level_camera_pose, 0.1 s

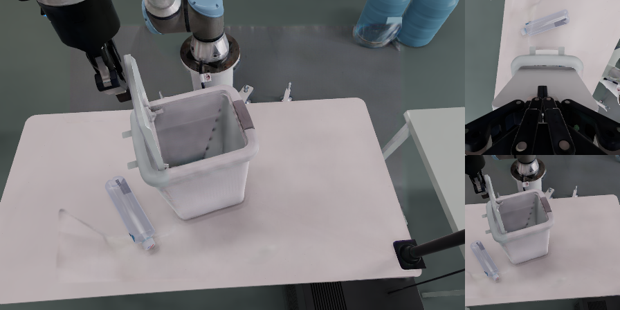R -175 371 308, 2 100 -5, -31 6 95, 0. Camera 858, 0 89 47, 100 1 0
R456593327502600495469506595000

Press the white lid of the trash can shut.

R462592329502600495469506595000
